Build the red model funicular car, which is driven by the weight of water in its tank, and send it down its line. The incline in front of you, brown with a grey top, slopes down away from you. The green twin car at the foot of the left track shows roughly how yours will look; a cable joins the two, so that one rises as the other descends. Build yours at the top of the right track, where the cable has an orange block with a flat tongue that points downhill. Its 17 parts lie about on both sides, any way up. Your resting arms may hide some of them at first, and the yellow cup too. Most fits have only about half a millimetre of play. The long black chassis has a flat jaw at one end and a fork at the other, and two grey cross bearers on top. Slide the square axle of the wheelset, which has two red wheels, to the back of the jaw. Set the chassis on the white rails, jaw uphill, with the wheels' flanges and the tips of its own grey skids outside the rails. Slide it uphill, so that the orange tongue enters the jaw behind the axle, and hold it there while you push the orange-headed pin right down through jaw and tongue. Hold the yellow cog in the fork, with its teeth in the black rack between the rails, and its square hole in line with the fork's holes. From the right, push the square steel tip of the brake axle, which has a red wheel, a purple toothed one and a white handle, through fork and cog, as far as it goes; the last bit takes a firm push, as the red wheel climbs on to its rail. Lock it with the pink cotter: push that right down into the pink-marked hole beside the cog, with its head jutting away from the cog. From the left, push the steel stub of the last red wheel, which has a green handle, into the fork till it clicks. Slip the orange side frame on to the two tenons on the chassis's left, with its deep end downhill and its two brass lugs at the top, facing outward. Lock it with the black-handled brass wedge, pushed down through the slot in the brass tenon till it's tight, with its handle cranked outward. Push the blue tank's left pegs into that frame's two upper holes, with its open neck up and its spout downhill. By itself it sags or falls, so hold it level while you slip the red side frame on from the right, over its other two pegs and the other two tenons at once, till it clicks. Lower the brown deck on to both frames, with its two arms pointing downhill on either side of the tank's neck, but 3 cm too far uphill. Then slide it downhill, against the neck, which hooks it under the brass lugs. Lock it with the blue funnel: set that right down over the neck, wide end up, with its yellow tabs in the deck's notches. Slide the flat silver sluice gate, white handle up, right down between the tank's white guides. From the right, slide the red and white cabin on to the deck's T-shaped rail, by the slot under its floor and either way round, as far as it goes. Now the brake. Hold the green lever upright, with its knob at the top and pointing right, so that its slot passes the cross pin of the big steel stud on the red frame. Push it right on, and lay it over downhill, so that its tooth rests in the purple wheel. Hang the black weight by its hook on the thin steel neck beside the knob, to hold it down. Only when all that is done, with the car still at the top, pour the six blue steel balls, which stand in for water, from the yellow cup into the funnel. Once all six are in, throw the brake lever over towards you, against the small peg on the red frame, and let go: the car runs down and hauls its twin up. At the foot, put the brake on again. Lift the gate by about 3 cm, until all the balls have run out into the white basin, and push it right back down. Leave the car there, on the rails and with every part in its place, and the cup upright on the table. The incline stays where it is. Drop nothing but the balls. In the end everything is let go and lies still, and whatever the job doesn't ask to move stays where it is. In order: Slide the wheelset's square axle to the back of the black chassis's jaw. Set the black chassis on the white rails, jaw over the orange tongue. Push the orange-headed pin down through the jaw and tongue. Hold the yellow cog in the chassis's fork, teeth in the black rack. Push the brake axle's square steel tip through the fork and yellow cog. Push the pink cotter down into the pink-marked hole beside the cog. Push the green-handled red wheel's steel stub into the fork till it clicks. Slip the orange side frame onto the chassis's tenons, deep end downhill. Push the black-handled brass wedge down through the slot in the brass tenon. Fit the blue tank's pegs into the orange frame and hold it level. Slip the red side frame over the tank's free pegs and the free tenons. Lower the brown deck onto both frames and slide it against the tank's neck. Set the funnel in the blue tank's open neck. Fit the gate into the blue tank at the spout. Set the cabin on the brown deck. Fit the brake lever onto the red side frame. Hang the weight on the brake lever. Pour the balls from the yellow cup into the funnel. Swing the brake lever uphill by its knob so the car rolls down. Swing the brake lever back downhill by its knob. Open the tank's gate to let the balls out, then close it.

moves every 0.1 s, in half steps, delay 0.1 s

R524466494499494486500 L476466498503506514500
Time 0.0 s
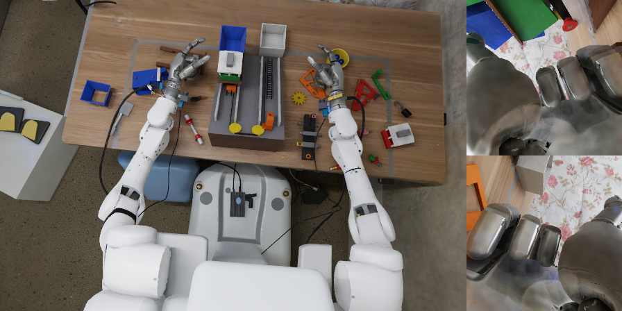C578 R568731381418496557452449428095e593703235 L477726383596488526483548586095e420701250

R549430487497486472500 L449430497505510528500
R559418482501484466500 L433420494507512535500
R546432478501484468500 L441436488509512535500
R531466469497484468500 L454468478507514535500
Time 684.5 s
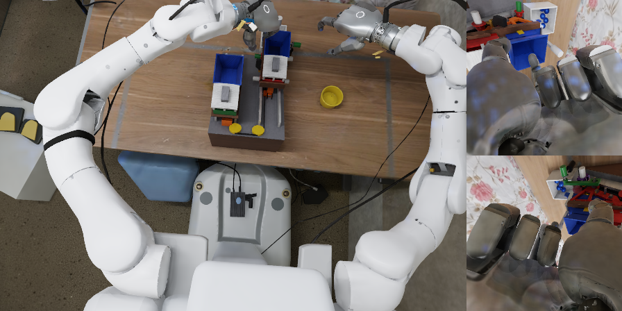C578 R569692371489596526539528412057e616668257 L518692371486596524574493567032e417639296

L507540493490490503500
L504530496492494503500
L504524498
L502522500e504520500
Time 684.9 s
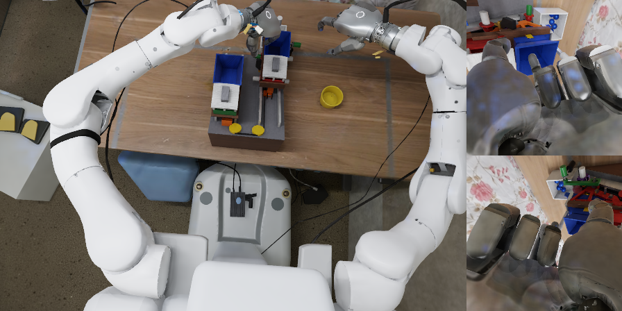C578 R569692371489596526539528412057e616668257 L520698370484597518570499571032e419642297

L502522498e502520498
L502524496
L502522498
L502520500
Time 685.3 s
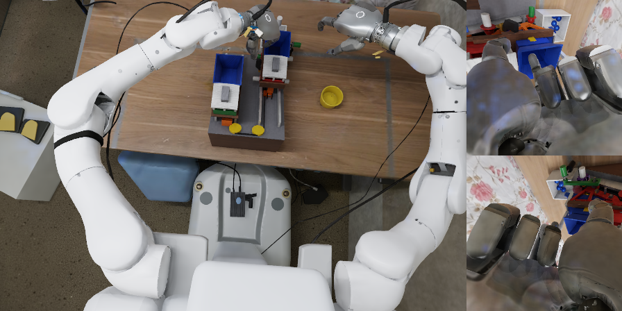C578 R569692371489596526539528412057e616668257 L520701370483597518570499571032e419644297

L500514500
L500508500
L500506500
L500506500
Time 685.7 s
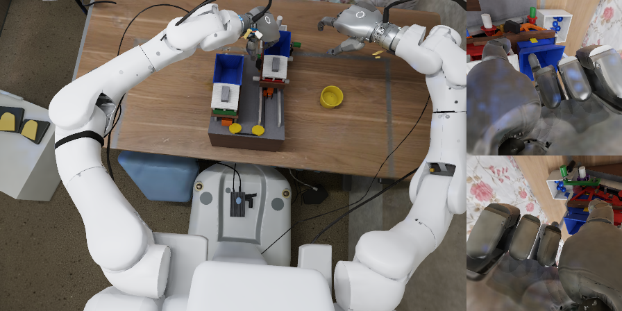C578 R569692371489596526539528412057e616668257 L520702370483597518570499571032e420645297

L500504500
L500504502
L500504502
L500504500
L502504500
L502504500
L502504500
L502504500
L502504500
L500504500
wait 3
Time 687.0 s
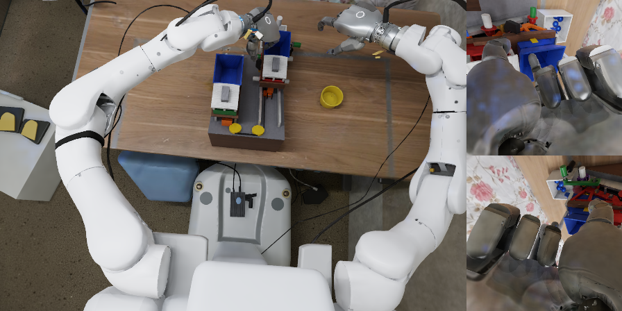C578 R569692371489596526539528412057e616668257 L520703370483597518570499571032e420645297

hold
L500506500
L500510500
L500514500
L500514500
L500510498
L500508498
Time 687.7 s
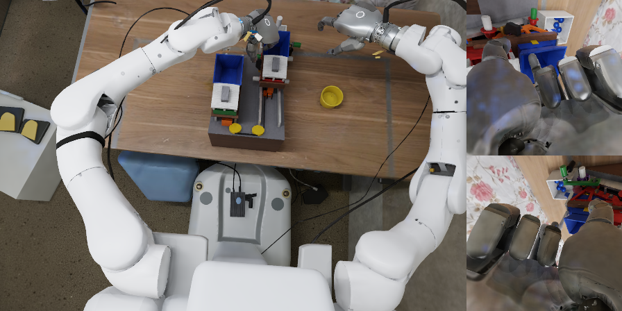C578 R569692371489596526539528412057e616668257 L520705370483597518570499571032e420646297

L500504498
L500506496
L500506496
L498506496
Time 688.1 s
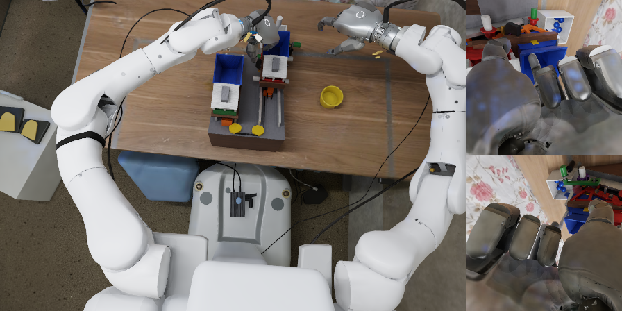C578 R569692371489596526539528412057e616668257 L520705370484597518570499571032e420646297

L498506496
L498504496
L498504496
L500504496
L500504496
L500504496
L498504496
L498504496
L500504496
L500504498
L500504498
L498486498
L498466496
L494438505500500500506
L489418515502500498506
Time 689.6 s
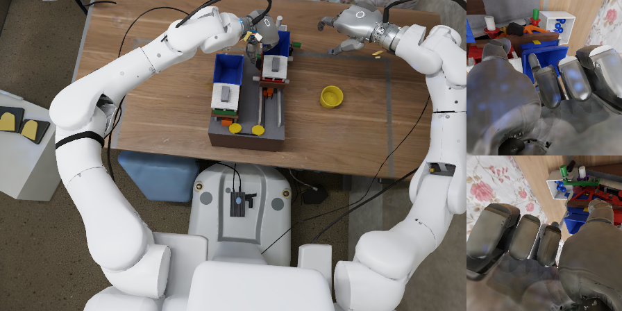C578 R569692371489596526539528412057e616668257 L519703369483597516570500571033e419645297

L482408526504500498514
L477406528504498500513
L477402528502498500519
L479400528502500500513
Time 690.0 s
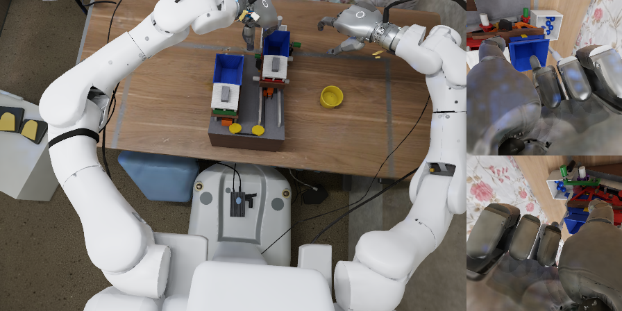C578 R569692371489596526539528412057e616668257 L516688372483597516570500571048e419638298

L488434521504500498507
L497468512
L500494502
L500496500
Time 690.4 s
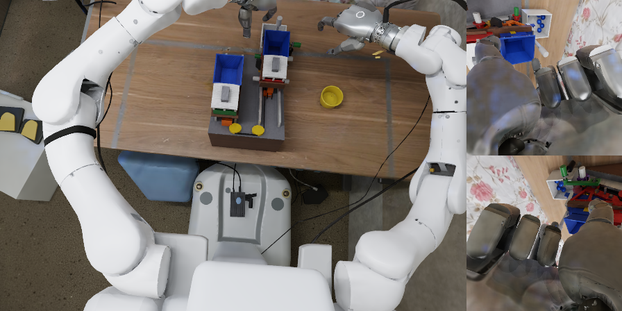C578 R569692371489596526539528412057e616668257 L514678375484597517570499571057e419634298

L500496500
L500496500
L500496500
L500496500
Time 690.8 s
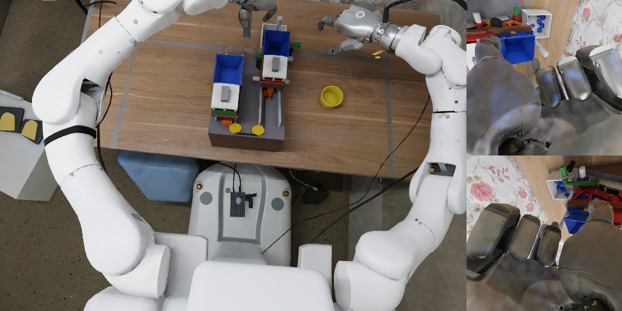C578 R569692371489596526539528412057e616668257 L514678375484597517570499571057e419634298

hold
hold
hold
hold
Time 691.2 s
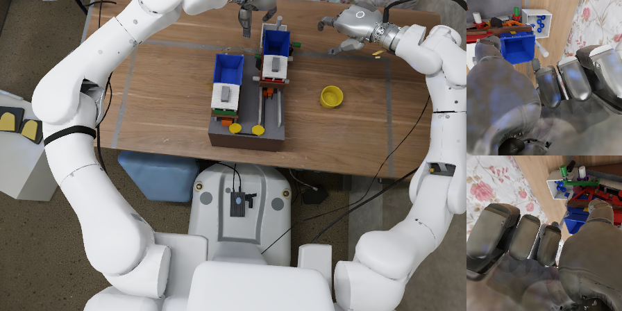C578 R569692371489596526539528412057e616668257 L514678375484597517570499571057e419634298

hold
hold
hold
hold
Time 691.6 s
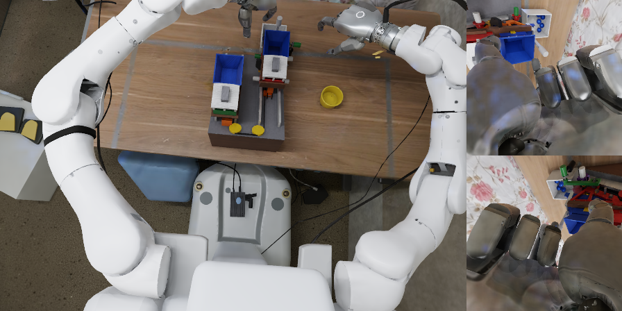C578 R569692371489596526539528412057e616668257 L514678375484597518570499571057e419634298

done
